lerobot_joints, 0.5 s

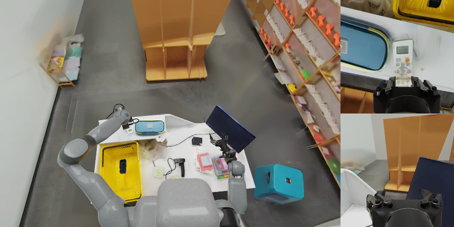R joints -82 66 51 108 23 -19 -25, 528 -336 282, 92 25 -29, 26 -97 -2, 89. L joints -54 -51 112 -82 19 -23 42, 624 327 309, 32 11 -94, -32 95 0, 42. Camera 50 -5 1488, 47 0 -88, -2 -100 -2
{"right_j1.pos": -82.1, "right_j2.pos": 65.8, "right_j3.pos": 50.6, "right_j4.pos": 107.6, "right_j5.pos": 22.6, "right_j6.pos": -19.4, "right_j7.pos": -25.5, "right_grip.pos": 100, "left_j1.pos": -54.1, "left_j2.pos": -51.3, "left_j3.pos": 112.0, "left_j4.pos": -81.9, "left_j5.pos": 18.9, "left_j6.pos": -23.0, "left_j7.pos": 41.6, "left_grip.pos": 47}

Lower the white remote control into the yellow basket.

{"right_j1.pos": -82.1, "right_j2.pos": 65.8, "right_j3.pos": 50.6, "right_j4.pos": 107.6, "right_j5.pos": 22.6, "right_j6.pos": -19.4, "right_j7.pos": -25.5, "right_grip.pos": 100, "left_j1.pos": -60.9, "left_j2.pos": -41.3, "left_j3.pos": 115.4, "left_j4.pos": -98.1, "left_j5.pos": 26.9, "left_j6.pos": -20.3, "left_j7.pos": 41.2, "left_grip.pos": 0}
